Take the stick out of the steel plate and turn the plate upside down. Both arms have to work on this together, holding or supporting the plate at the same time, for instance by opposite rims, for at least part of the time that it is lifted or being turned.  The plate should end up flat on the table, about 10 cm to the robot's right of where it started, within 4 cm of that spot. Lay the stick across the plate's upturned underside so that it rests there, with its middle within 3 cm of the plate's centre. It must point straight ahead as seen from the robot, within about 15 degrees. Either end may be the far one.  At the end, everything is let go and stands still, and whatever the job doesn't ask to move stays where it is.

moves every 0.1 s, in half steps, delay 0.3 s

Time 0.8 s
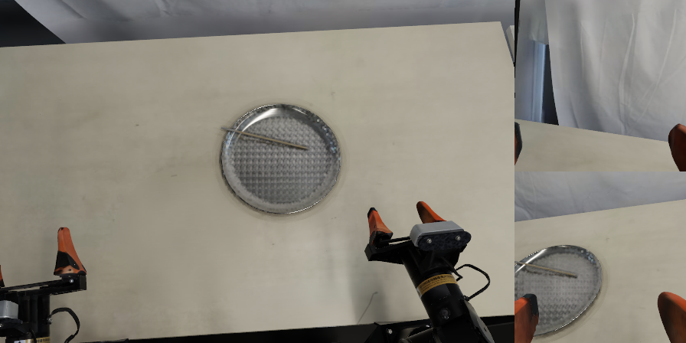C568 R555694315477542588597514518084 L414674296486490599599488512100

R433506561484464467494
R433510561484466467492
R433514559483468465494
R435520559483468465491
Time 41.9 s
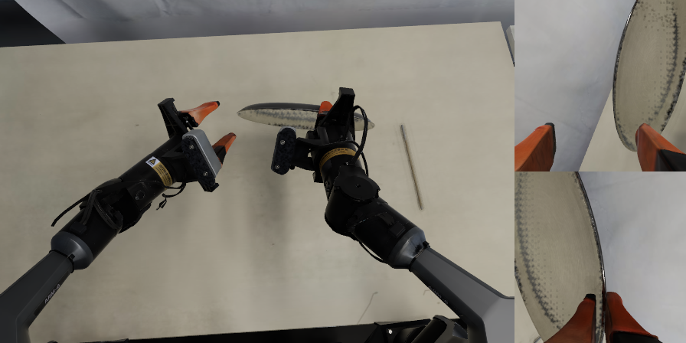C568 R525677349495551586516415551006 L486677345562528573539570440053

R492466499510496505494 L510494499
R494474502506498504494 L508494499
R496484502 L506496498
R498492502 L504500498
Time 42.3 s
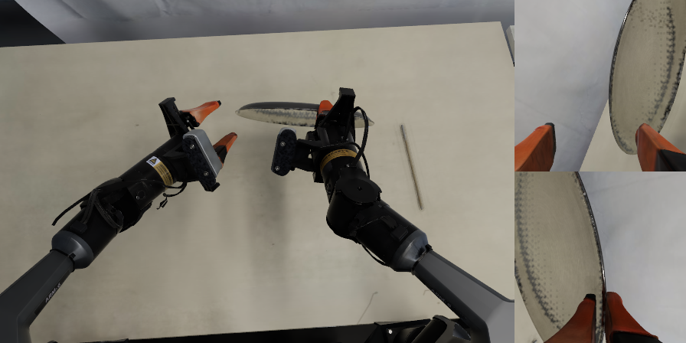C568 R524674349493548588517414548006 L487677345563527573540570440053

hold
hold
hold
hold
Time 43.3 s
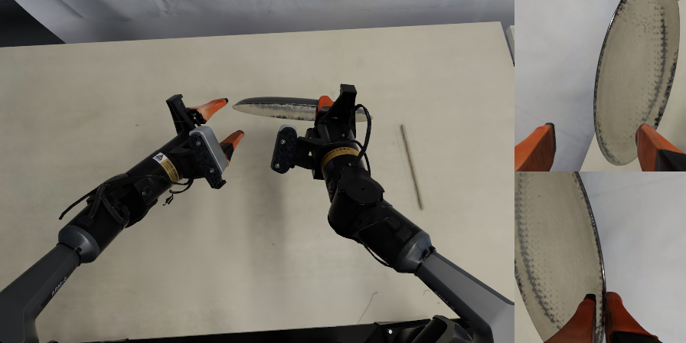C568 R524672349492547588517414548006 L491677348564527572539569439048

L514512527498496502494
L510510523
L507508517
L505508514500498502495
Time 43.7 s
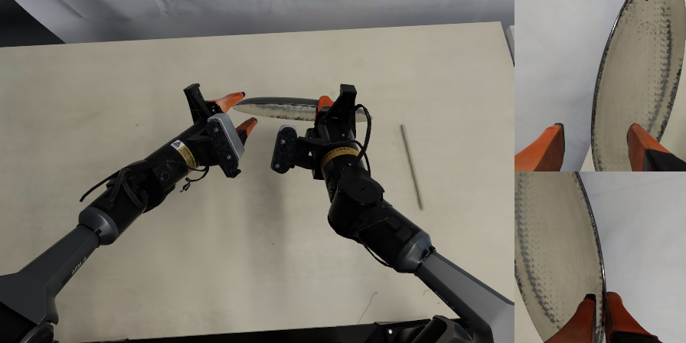C568 R524672349492547588517414548006 L496679353564528571539568438038

L505508514500498502495
L505508516
L507504517
L505502512
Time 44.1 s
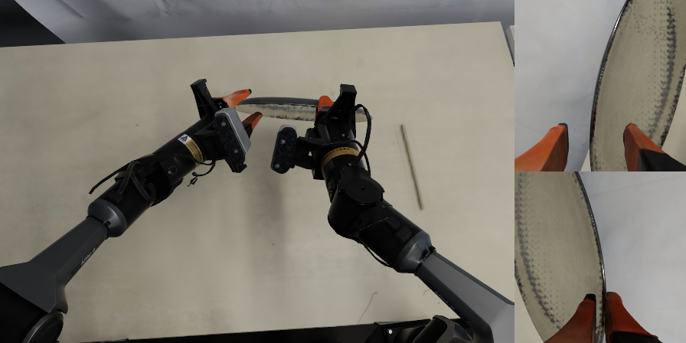C568 R524672349492547588517414548006 L498680355564528571539568438033

L502502506
L498502504
L496502502500496502468
L496502502500498502468
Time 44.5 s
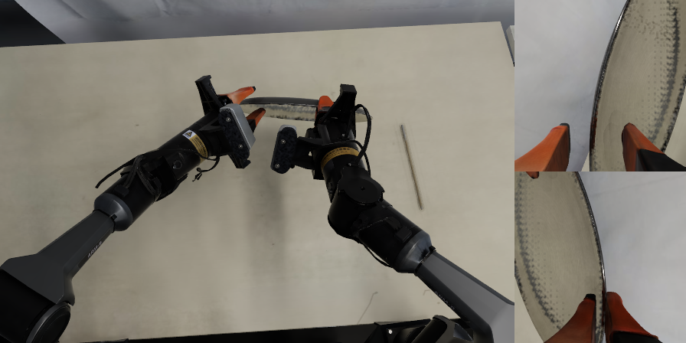C568 R524672349492547588517414548006 L500681357564528571539568438033

L496502502500498502482
L496502502500498502494
L496502502500498502494
L496502502500498502494
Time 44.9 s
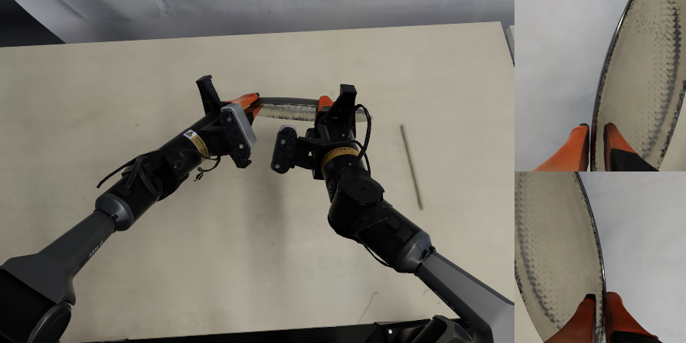C568 R524672349492547588517414548006 L500681357564528571539568438007

L496502502
L496502502
L496502502
L496502502
L496502502
L496502502
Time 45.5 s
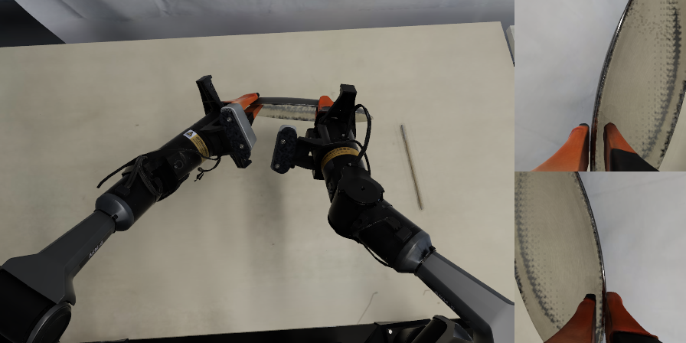C568 R524672349492547588517414548006 L500681357564528572540568438007

L496502502
L496502502
hold
R502502498502500500494 L502502500502500502494
R506504498504502502494 L506504500
R514510495508504503494 L512506501508502505494
R523512494512504503494 L520508501510504505494
R529514494514506503494 L526510502512506505494
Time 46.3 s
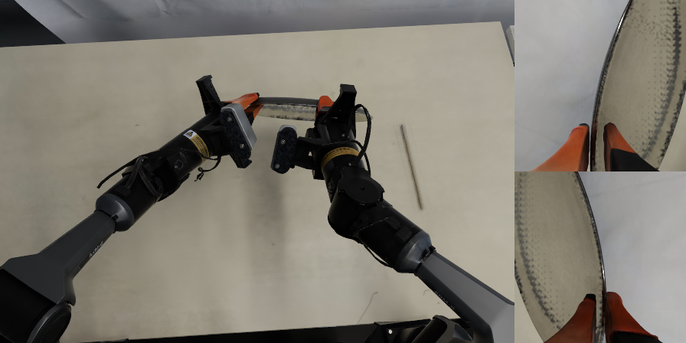C568 R524672349492546588518413547006 L500681357563528572540568439007

R531516494514506501494 L530514504512508503494
R531514494514506501494 L530514504514508501494
R531512494514506499494 L530512502514508501494
R527508494514506499494 L526508502512506501494
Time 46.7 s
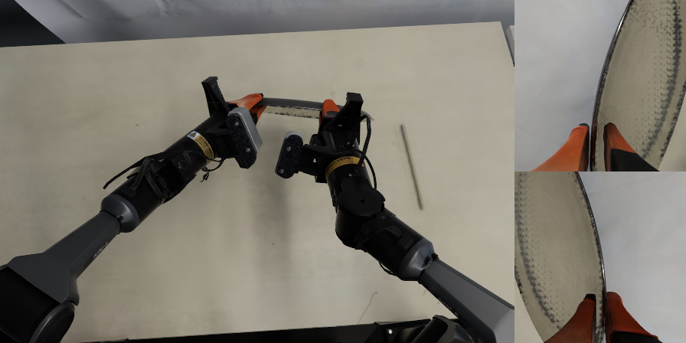C568 R527675348493540591522411541006 L503682357564526572535574442007

R522504496512504499494 L524506500510506499494
R516498497508502497529 L518504501508506499494
R512494497506502496529 L514502501506504496494
R510496499504502496521 L510498501504504496494
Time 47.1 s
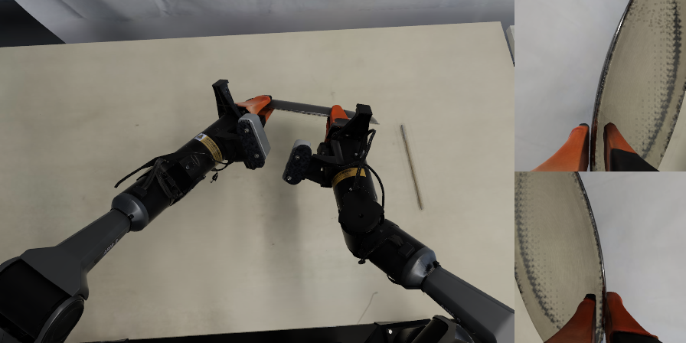C568 R530677348493536593525410536006 L506683357565524572532577445007

R510504499 L510488499506504494494
R510508501500504494500 L510480497507504492494
R510512501500504494500 L512472497507504488494
R512512501498504494500 L512460497507504486494
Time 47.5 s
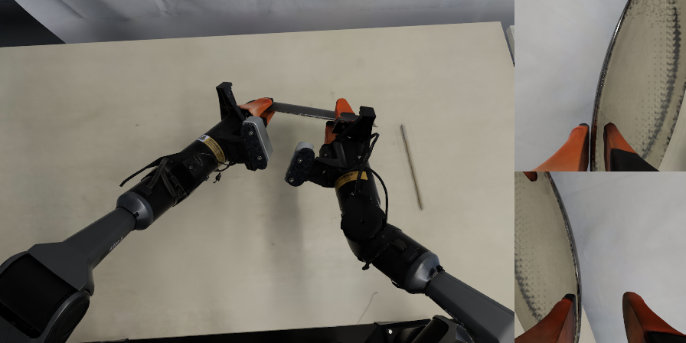C568 R530675347492532594526409533034 L505688358563528572529578444007

R511510489498504494500 L512460497509504487494
R510506475496502494500 L510466499507504488494
R512498451496504498500 L508472499505502492494
R517490431496504502500 L504480500502500494494
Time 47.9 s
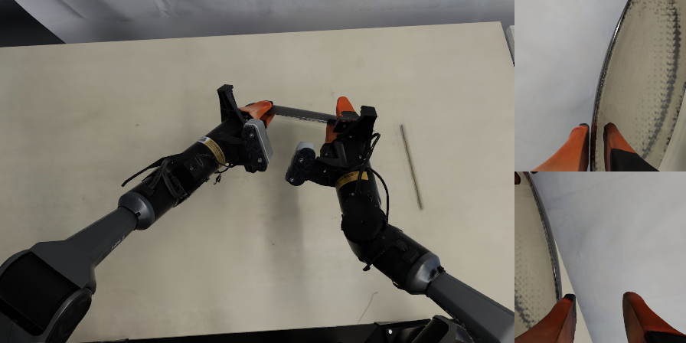C568 R530674347493531595525408532034 L506688357564527572530578445007

R533502440487512507500 L510494499508502503494
R547518457481518513500 L518504499511504509494
R552530474477522516500 L536514501521508518494
R550536480475522516500 L548528502526508524494
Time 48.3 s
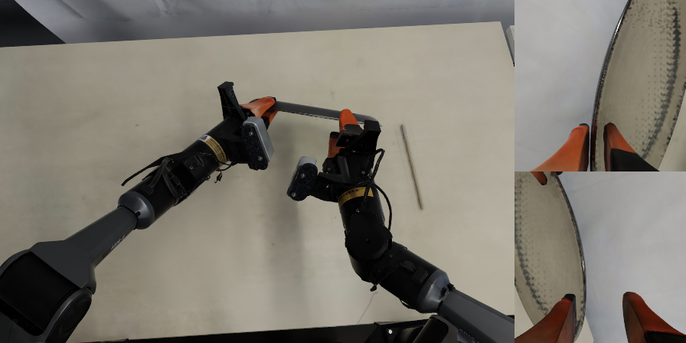C568 R531672338494532594526409533034 L507685358566523572532578446007

R549538484475522516500 L558542502532508530494
R549538486473522516500 L560548502534508533494
R545538489473524516500 L558546502534508533494
R541536493475524516500 L556542500534508531494
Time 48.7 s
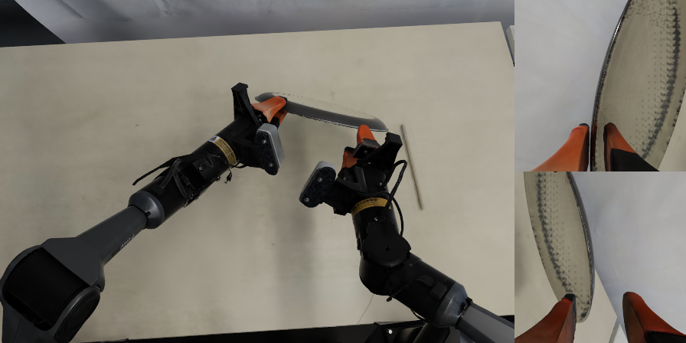C568 R539676335501543590539417540034 L514687357567520571521588456007

R536532497475524516500 L550540500532506528494
R534532501475522516500 L548538498528506526494
R534532507473522514500 L538538497524504522494
R531536510473522514500 L530536496521504520494
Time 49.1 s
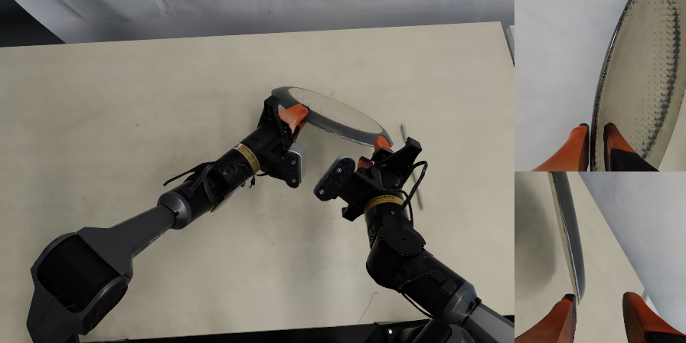C568 R546681333508556583552427544034 L524693357568518571504596472007

R529536516473522514500 L519536493515504517494
R529536518473524514500 L509536493509502515494
R530536524473524514500 L501536488505502512494
R532536526475524514500 L497538486503502512494
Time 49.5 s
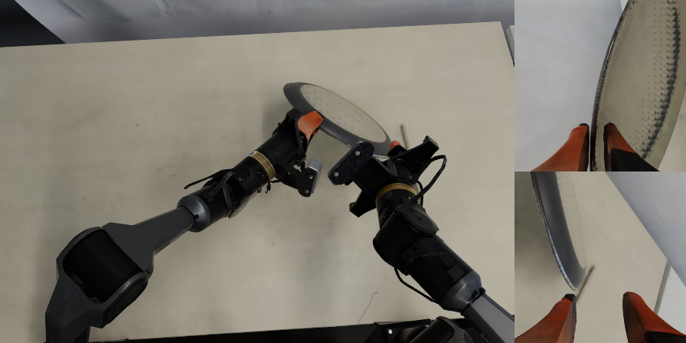C568 R554686335515569571565439545034 L529698356569517571493598484007

R534536531475522514500 L491544481501502512506
R536536533475522516500 L486548479499502512500
R538538535477522516500 L478560474491500515514
R540538535477524518500 L470572468484500521500
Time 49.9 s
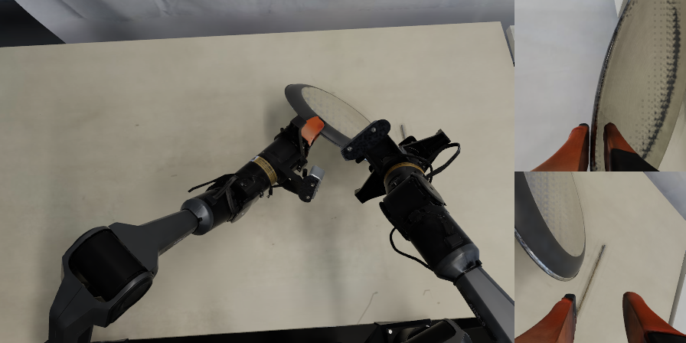C568 R560691339518579559576451542034 L529700354569516571491599487007

R541540537479524518500 L465586463478500528512
R543540537479524518500 L463598461473502534505
R544542535479524518500 L463610459469502538515
R546544533479524518500 L463620461465502542513
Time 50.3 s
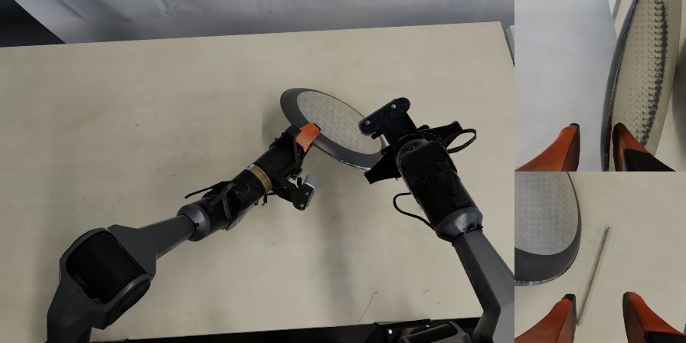C568 R566696344519586548585461536034 L526705351568521570487598483022

R528532522485514513500 L472598468473502534506
R529534520485514515500 L476600470471502534511
R533536520485516517500 L476606472469504536510
R538544523480522521496 L478616474467504538512
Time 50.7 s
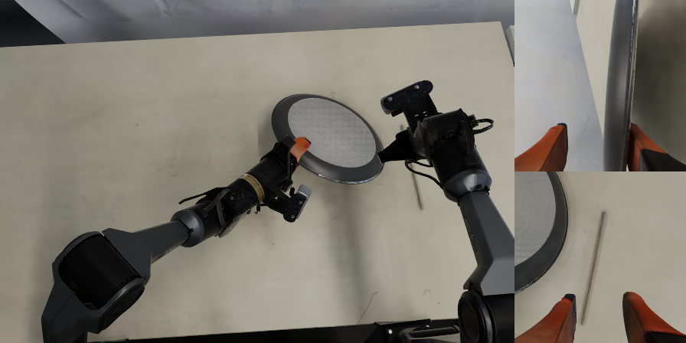C568 R573702349517592535592473528034 L521716347564539567475592470036

R539548521480522523500 L480618476469504538507
R535546519480520521500 L479610480471504534508
R531544516482518521500 L481598483476502530505
R523536512485514517500 L481588483478502528505
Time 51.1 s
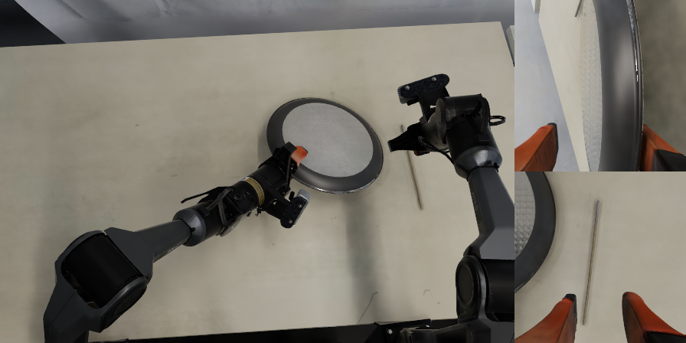C568 R579707352512596525597483520031 L520725345559553561465585460053

R517530509489512515500 L481582485480502527500
R510518507493506510500 L472570474484502523500
R504512504498502506500 L464558465487504519500
R500506504 L455550457489504517500
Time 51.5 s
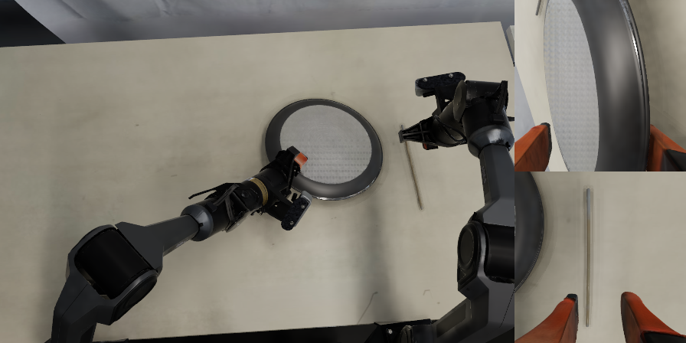C568 R584713354505599516599493511031 L520733345554562556459578453060

R500506504 L450542450491502515500
R500506504 L448508450497502510500
R500506504 L448480450499504508500
R500506504 L453482452497502508500
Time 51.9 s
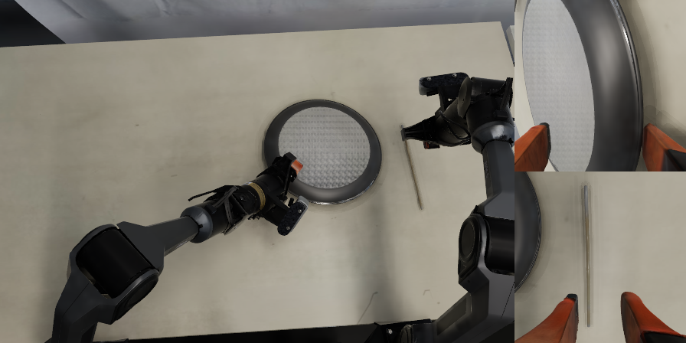C568 R585714354504599514599495510031 L515736340553565554456576451060

R500504502 L453486452497502508500
L453492454497504510500
L455496457497504512500
L461502461495504512500
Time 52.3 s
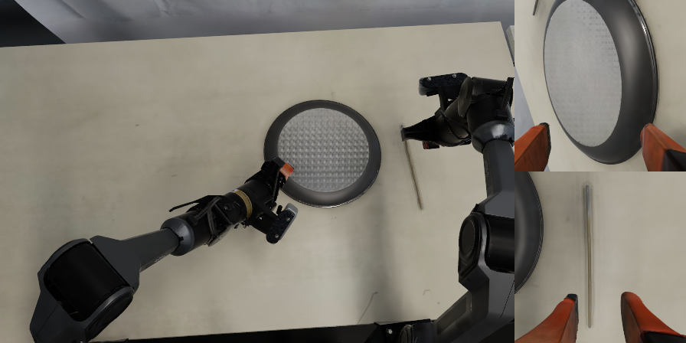C568 R584714354503599514599496510031 L511725336556560557460580455060

L464512465493502514500
L468528472491502515500
L468536472491502517500
L468540472491502517500
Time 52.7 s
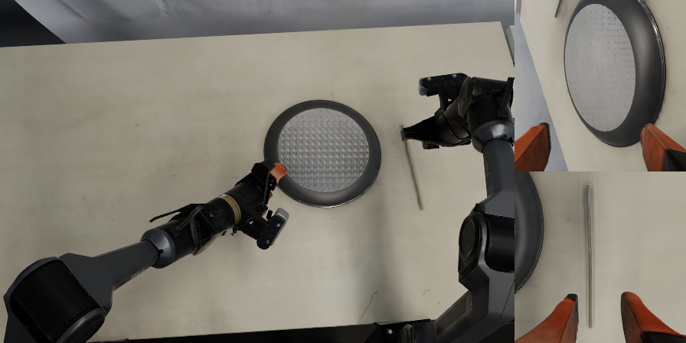C568 R584714354503599514599496510031 L509718333558556559463583458060

L468538472491502517500
L470538472491502517500
L470536474489502517500
L470538474489502517500
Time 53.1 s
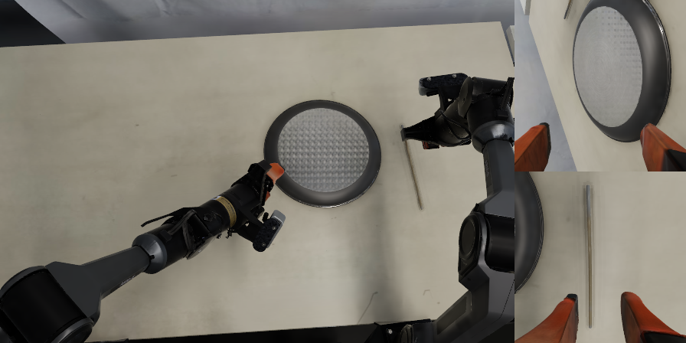C568 R584714354503599514599496510031 L507714331558555560464584459060

L470542474489502517500
L472548476489502519500
L473552480489502519500
L475552480489502519500
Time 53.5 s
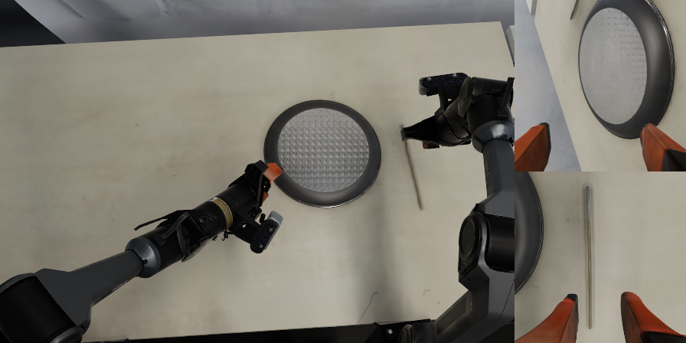C568 R584714354503599514599496510031 L506712330559554560464584460060

L475552482489502519500
L475554482489502519500
L479546484491500515500
L487532491493500510500
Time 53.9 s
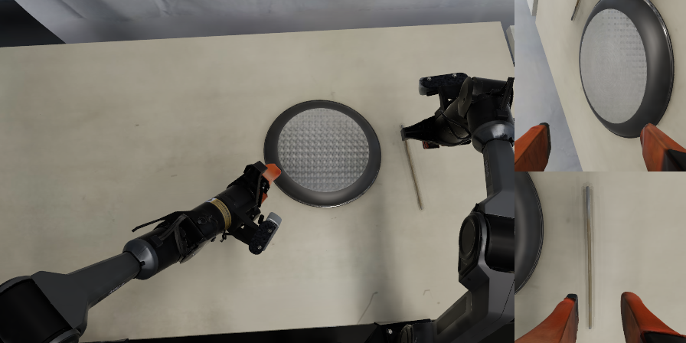C568 R584714354503599514599496510031 L506712330559555560464584459060

L492518497496500506500
L498512500
L500508500
L500504500
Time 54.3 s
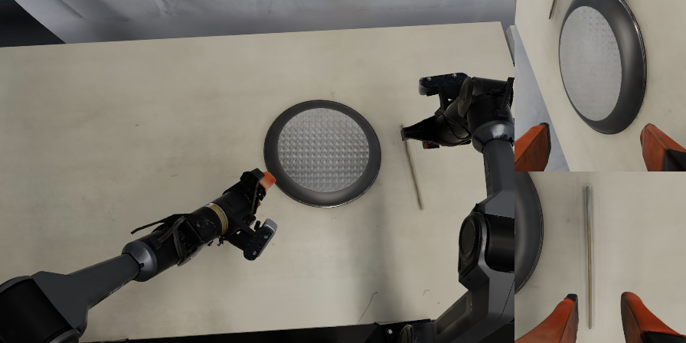C568 R584714354503599514599496510031 L503717328555561557458579456060

hold
hold
hold
R498522500496500502500
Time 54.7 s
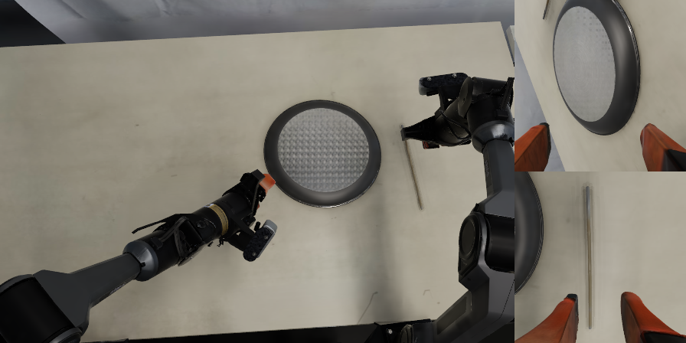C568 R584714354503599514599496510031 L503718327555561557457579456060

R496544500492500501500
R494570498486498501500
R490584495484498503500
R488592495482496503500
R490562495488496501500
R488556495488496501495
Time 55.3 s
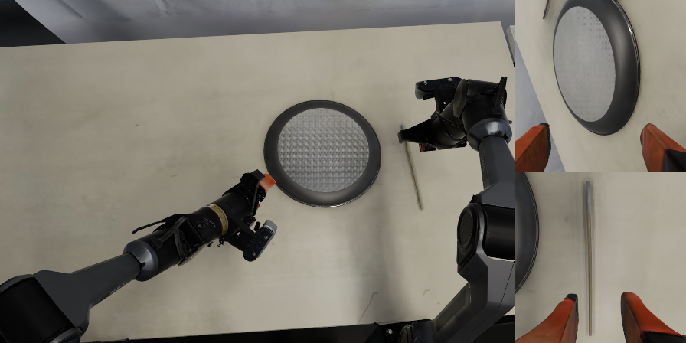C568 R585723354502600509599497510031 L503718327555561557457579456060

R488552497490496501495
R488556497490496501500
R490544499492496501500
R492536499494496502500
